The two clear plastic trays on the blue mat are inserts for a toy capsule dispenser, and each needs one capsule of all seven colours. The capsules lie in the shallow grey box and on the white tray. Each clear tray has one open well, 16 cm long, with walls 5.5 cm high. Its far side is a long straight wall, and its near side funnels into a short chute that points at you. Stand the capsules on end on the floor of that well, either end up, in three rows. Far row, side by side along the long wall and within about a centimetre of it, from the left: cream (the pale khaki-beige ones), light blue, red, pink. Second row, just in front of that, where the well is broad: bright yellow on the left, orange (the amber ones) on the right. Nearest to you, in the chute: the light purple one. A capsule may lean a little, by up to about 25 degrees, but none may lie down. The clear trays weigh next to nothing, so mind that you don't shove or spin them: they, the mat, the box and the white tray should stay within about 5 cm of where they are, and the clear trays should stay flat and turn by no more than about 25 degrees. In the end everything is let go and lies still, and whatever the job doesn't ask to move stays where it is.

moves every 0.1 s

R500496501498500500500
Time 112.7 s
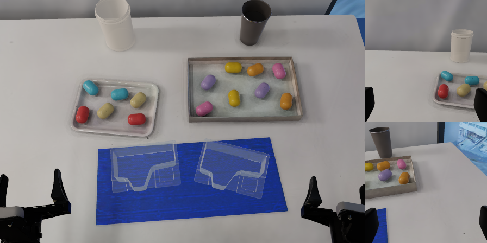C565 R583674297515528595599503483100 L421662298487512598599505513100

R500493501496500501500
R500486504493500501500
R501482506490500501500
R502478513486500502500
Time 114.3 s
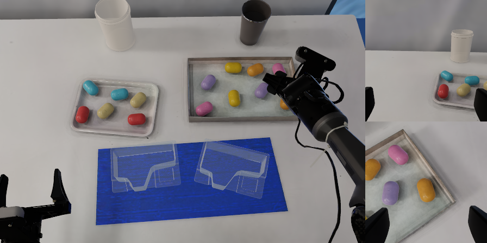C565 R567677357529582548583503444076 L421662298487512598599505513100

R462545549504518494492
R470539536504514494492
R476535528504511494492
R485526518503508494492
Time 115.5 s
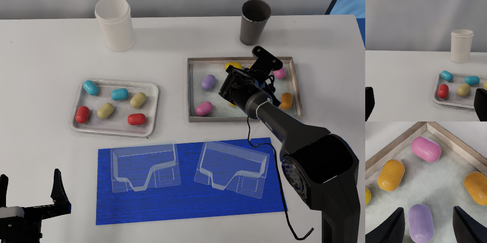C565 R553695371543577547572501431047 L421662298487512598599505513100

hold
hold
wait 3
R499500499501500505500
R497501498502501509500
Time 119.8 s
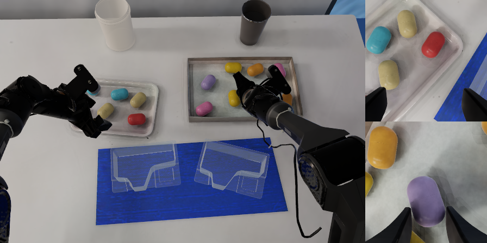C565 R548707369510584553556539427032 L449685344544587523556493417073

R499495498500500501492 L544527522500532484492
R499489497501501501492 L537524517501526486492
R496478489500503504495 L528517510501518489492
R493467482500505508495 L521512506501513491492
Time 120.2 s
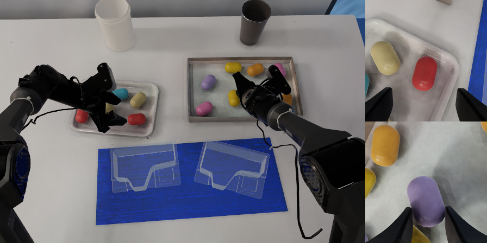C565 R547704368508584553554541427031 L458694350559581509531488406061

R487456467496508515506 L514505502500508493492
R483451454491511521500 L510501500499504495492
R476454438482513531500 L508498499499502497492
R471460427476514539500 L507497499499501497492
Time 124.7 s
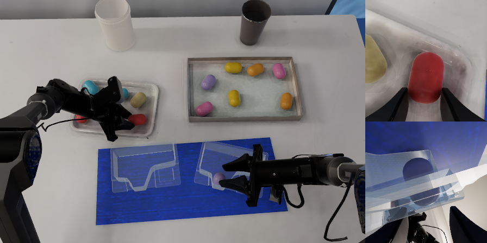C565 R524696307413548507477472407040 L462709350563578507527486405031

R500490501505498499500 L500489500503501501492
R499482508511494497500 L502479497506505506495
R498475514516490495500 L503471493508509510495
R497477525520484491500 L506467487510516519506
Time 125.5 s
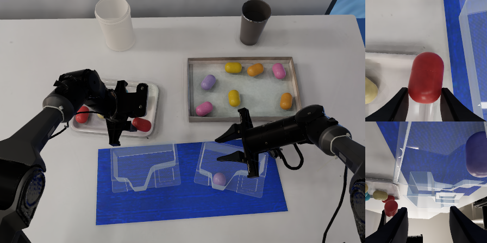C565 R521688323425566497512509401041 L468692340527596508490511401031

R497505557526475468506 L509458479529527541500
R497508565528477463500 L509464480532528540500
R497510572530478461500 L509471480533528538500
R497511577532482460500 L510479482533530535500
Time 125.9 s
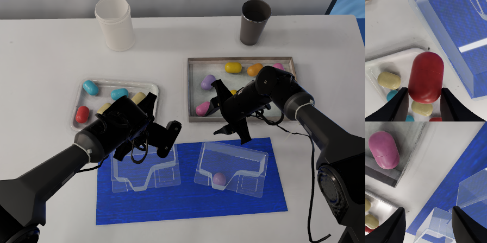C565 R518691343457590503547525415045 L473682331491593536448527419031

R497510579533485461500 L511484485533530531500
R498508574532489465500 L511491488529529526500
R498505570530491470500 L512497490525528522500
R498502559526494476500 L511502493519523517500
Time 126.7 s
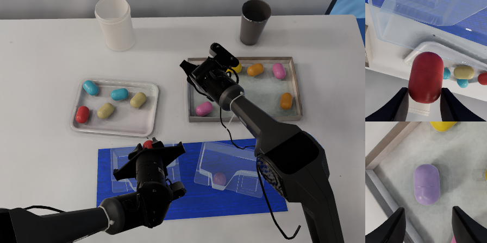C565 R515700375505590544577525441045 L478684323485565575407517467031

R498491513507499498500 L504500501503504502500
R499490509505500500500 L503498502
R498490508504500501500 L502498502
R498490507503500501500 L502498502
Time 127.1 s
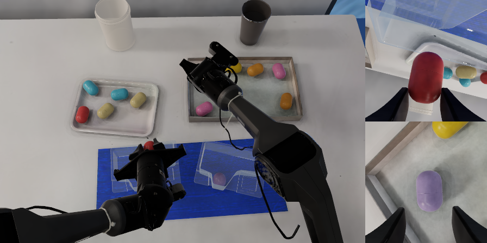C565 R515699377506589546577525441045 L478684323486564575407517468031

R498490507503500501500 L502498502
R499493505 L502499502
R500496503
R500498501
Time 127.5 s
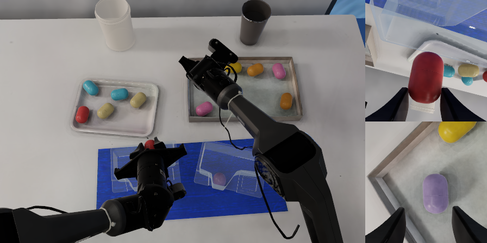C565 R515698378506588548577527442045 L479684323486563576406517469031

R500498501
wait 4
L498500500
L497500501499500501500
L496501501
L496501501498500501500
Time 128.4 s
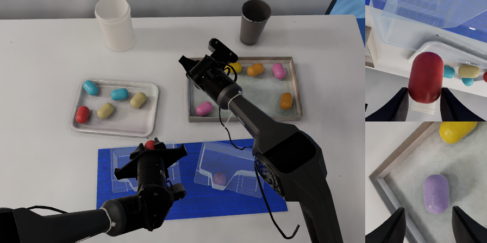C565 R515698378505588548577527442045 L479684323487563576406517470031

L496504501
L496507501
L496515500
L497522500
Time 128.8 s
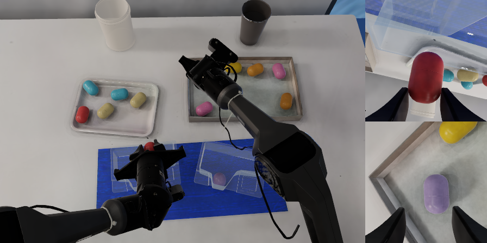C565 R515698378505588548577527442045 L478687323487564575406515470031

R501506501 L498527501
R502512502 L498529502
R502519502 L499525502
R502526500 L499521502500499500500
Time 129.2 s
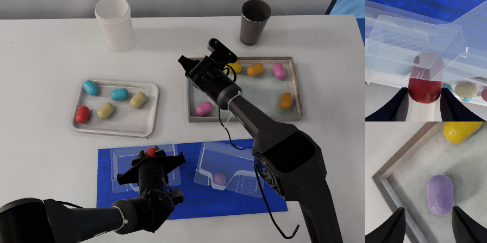C565 R514698379504587549577529443045 L478696323486565575406515470031

R503529499 L498514502
R504528498 L498509502
R503522498 L497504502
R503517498 L497502502
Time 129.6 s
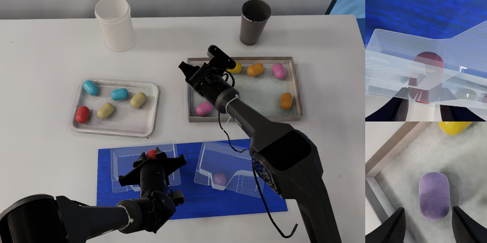C565 R514705379504587549577528443045 L478700323486565575406515470031

R503512499 L497500502
R503510498 L497500502
R503508498 L497500501500499500514
R503508498 L497500501500499500508
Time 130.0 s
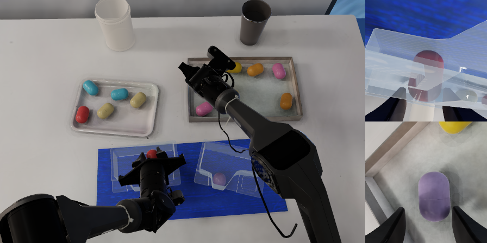C565 R514706379504587549577529443045 L478700323486565575406515470039

R503508498 L498500501
R503508498
R503507498499500499495 L499494501501499498500
R503505498500500499495 L499488501502498496500
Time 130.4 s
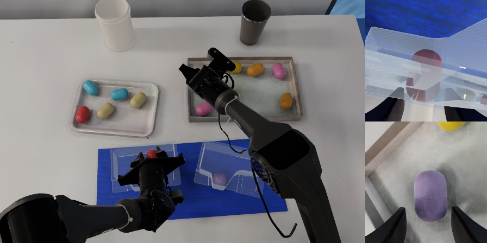C565 R515708378505587549577527443042 L478700323486565575406515469040

R502502499500500500492 L495479504500493491500
R501500500500500500492 L490472508498487486500
R499492499501499500492 L483471514493478479500
R497486498502498500492 L480472517489472474500
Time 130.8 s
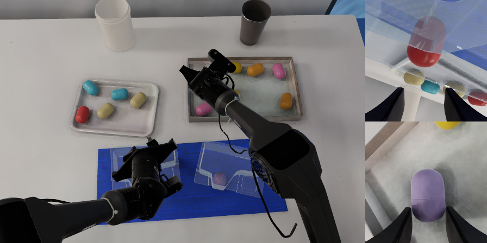C565 R515708378505587548577527442032 L474693326484568572413526457040

R493479492503490494492 L474480523484465468500
R489472486503482489492 L470488526481461464500
R484468478504471481495 L467499530481459459500
R481469471503465475495 L467506532482459456500
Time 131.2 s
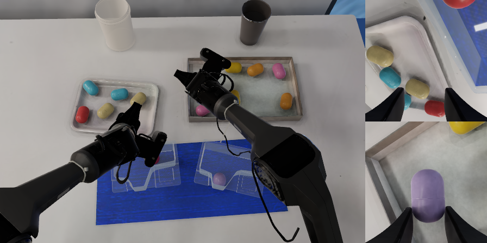C565 R512702374506585552590518460030 L459690336485587546462538416040

R479473465503457468506 L469509534487461455500
R477476461502452463500 L470511536491462456500
R476479459502448459500 L473510535497466461500
R476481458503447457500 L475508535501469466500
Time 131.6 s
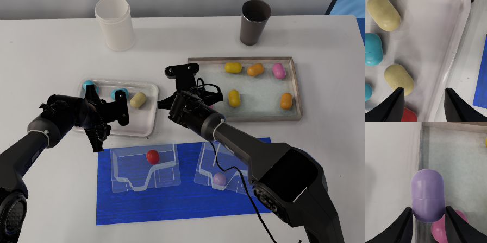C565 R504695361508581558597480514031 L446696345510594534520532407040

R476481458504447456500 L479504532504474473500
R477482458504448455500 L482502528505478478500
R477481459505449455500 L487499523505484484500
R477481459506449454500 L491499518504488489500
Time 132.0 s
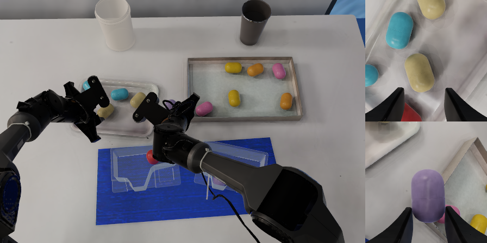C565 R495691347508574567553440560031 L440698352522589540548526416040

R477480459508450454500 L496498511503493494500
R477480459509450454500 L499497508503496497500
R477480459511451453500 L500496506502498498500
R477481459512452453500 L501497505
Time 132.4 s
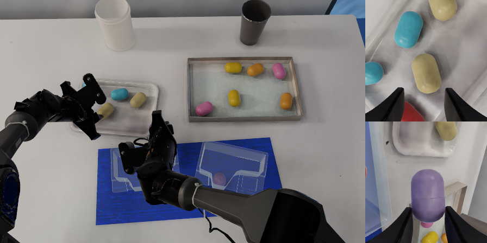C565 R487687333501565576478426563031 L439698353523588542552525418040

R477484459514454452500 L501497504
R477487460515455452500 L501496504
R478489461516458453500 L501496504
R478490463517460454500 L501497503
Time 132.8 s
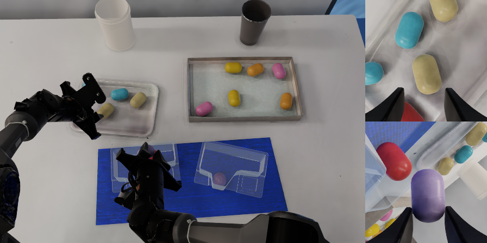C565 R479686321491556583423443530031 L440698353524588542553525419040

R481491467517466459500 L500497503
R483493471517470463500 L500498502
R488496477515476470500 L500499501
R491499481513481474500
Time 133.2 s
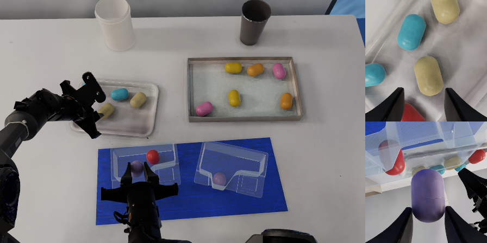C565 R472684309478546586403481486031 L440698354524587543553525419040

R494500486510487480500
R497501490508491485500
R500500495506495491500
R502499498504498494500
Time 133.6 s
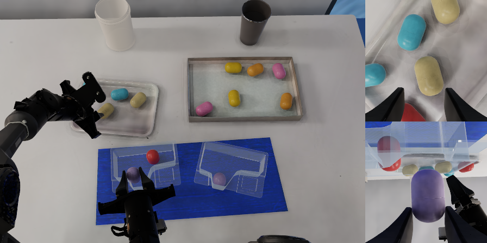C565 R470684306475544586403495474031 L440698354524587543553525419040

R503499500503500497500
R503499501502501497500
R503499500502501498500
R503499500502501498500
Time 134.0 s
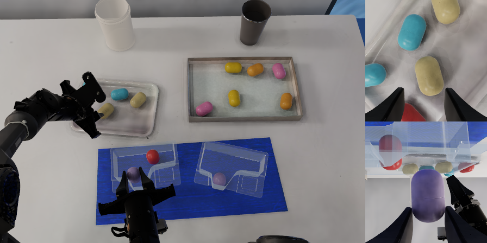C565 R470684306475543587404498474031 L440698354524587543553526419040

R502499500
hold
hold
hold
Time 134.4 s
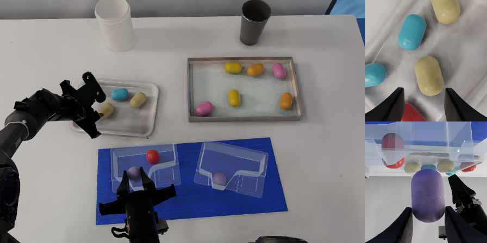C565 R471684306476542587403499474031 L440698354524587543553526419040

hold
R499502501500498502500
R499505501500496504500
R499512501500496504500 L500506501
R498516499499496503500 L500511502
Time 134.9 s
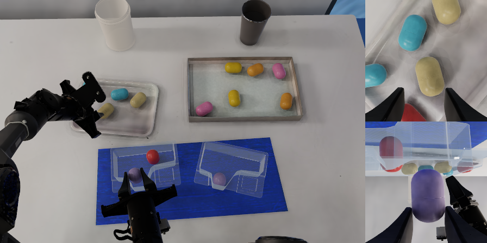C565 R471686306473541587404498471031 L440698355524587544553526419040

R498519500499498502500 L501518502500501500500
R499522500 L502523500
R499521501 L501523499
R499519500 L501521499
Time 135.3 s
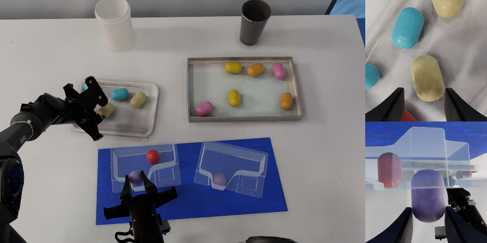C565 R470692306472541587405498470031 L440704355524587544553526419040

R499513500 L501516499
R500509500 L501512499
R500506500 L501508498
R500504500 L501505498
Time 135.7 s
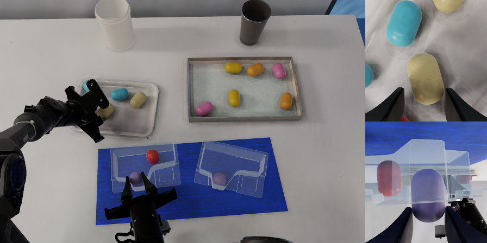C565 R470694306472541587405498470031 L439707355524586544553527419040

R500503500 L502504497
R500503500 L502503497
R500503500499499501514 L501503498
R500502500499500501509 L501503498
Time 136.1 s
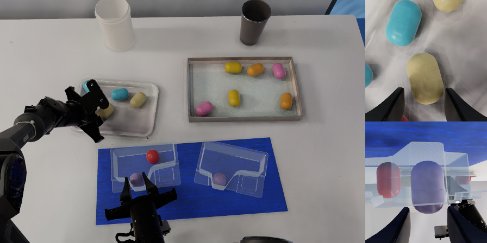C565 R470695306471541586405497470038 L439707355524586544553527419040

L501503498499500500495
L501502498500500500495
R502495502500501502500 L501501499500500500492
R503489502499501504500 L501500500500501500492
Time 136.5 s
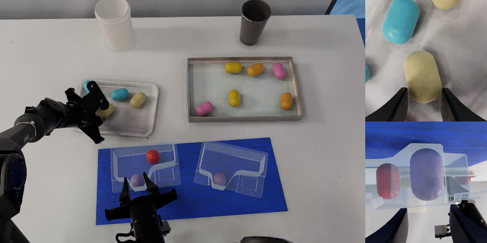C565 R470695306471541586405496470040 L439708355524587544553526419032

R514484508496507509500 L502494500501502501492
R523478513492512514500 L502488499503502501492
R539481522487521520500 L505480493503509505495
R550486527483528523500 L508473487503516510495
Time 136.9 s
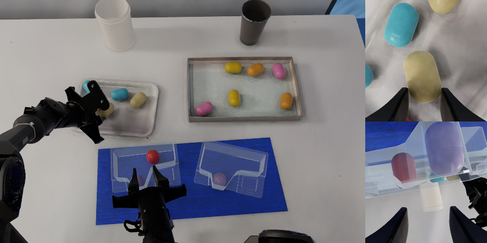C565 R478690311477545586403480484040 L440705354523586545549530418031

R562492532480537529500 L513470478501526518506
R569494533479542533500 L516470470498533524500
R571495534480546537506 L518468464498539534500
R571496533482548538506 L518464462500543541500
